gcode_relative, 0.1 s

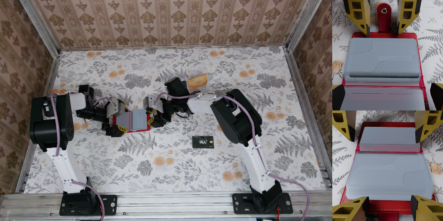R 347 97 22, -7 83 -55, 100 8 0, 45. L 332 198 27, 6 -82 -57, -100 -9 3, 93. Camera -162 -1 947, 50 3 -86, 0 -100 -3

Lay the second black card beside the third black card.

T1 G91 G1 X0.0 Y0.0 Z0.0 A0.0 B0.0 C0.0 S45.8
T2 G91 G1 X-0.3 Y-1.4 Z-1.2 A-1.3 B-0.2 C0.0 S93.8
